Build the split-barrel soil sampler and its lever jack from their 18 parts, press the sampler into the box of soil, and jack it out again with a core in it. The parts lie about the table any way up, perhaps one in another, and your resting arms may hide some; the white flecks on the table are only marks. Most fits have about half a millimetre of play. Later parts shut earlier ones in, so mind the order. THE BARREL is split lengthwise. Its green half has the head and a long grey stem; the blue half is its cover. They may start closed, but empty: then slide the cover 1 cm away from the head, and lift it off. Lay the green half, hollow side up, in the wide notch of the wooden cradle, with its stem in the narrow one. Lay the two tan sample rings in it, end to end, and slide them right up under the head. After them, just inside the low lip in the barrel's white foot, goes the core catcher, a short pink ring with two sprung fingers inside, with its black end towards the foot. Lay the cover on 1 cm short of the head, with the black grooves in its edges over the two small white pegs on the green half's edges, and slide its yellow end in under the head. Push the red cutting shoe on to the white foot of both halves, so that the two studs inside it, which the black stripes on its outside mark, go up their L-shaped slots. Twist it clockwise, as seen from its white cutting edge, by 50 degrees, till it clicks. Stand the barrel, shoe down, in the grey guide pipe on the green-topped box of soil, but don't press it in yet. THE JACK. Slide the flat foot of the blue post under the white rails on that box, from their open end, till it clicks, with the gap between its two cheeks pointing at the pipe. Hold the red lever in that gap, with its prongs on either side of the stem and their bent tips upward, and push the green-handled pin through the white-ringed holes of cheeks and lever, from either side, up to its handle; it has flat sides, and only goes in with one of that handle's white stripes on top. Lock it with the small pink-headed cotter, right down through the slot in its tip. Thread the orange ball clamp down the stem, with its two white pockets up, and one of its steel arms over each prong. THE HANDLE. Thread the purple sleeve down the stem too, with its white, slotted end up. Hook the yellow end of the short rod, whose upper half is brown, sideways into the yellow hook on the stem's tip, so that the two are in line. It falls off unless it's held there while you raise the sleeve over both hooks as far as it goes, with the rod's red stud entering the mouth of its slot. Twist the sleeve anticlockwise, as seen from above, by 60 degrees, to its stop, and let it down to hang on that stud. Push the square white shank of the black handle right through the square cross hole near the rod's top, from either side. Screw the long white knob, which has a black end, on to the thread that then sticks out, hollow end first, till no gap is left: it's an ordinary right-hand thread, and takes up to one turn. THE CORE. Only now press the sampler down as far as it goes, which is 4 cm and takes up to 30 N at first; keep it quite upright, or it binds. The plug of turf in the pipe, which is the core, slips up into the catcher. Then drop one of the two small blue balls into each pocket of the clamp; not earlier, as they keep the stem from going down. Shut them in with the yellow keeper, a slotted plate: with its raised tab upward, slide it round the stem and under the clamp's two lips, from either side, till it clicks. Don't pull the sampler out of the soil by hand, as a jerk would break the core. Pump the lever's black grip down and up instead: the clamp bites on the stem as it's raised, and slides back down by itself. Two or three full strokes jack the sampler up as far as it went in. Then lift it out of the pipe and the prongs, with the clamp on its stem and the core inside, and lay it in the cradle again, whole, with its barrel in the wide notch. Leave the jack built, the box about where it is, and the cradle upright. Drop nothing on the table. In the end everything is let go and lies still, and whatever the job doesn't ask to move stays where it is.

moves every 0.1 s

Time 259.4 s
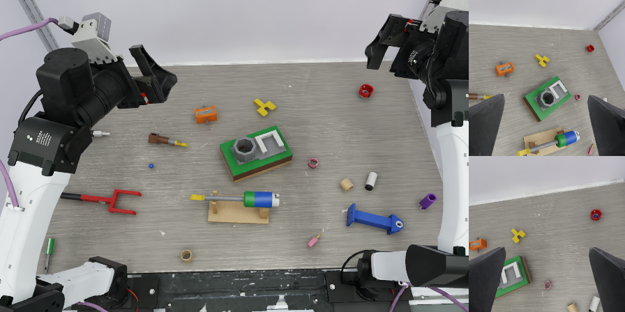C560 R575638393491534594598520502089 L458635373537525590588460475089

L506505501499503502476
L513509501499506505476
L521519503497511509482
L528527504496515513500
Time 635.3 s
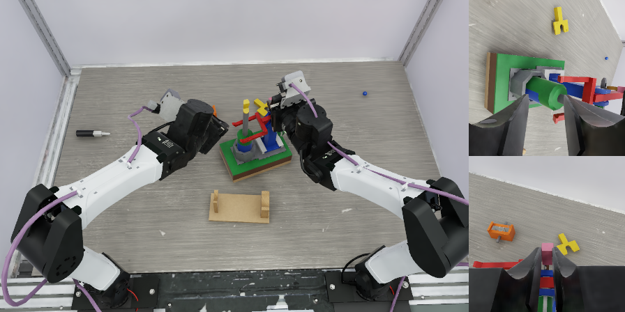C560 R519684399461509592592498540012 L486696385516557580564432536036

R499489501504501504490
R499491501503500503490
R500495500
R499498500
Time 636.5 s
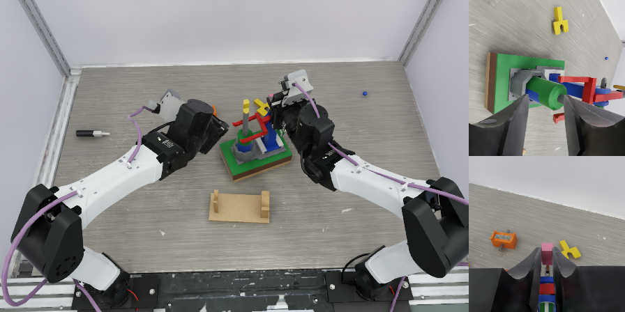C560 R519682399461505592592500539012 L486696385516557580564432536036

R497508499
R497509499498499498490
R497509499498499498490
R497508499
R497507499
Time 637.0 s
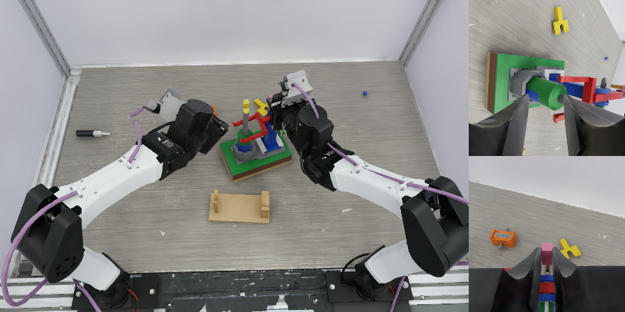C560 R519683399461506592592500539012 L486696385516557580564432536036

R497506499
R497505499
R498503499
hold
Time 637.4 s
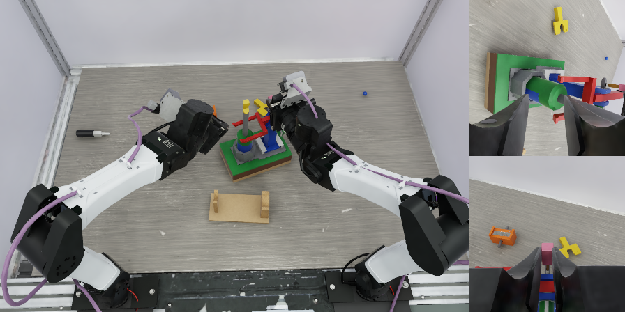C560 R519684399461507592592500539012 L486696385516557580564432536036

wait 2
R500502499
R500503499
R499504499499500499490
R499503500
R499503500
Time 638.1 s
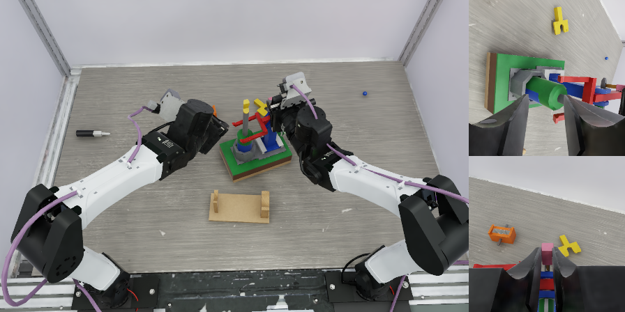C560 R519685399461508592592499539012 L486696385516557580564432536036

R499504500499500499490
R499503500
R499503500
R499502500
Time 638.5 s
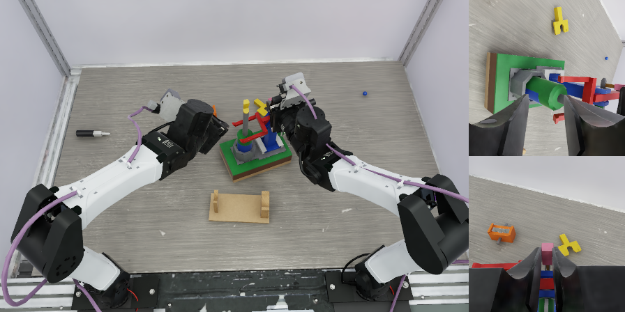C560 R519686399461508592592499539012 L486696385516557580564432536036

R499502500
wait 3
R499502500
R499503500499500499490
R499504500
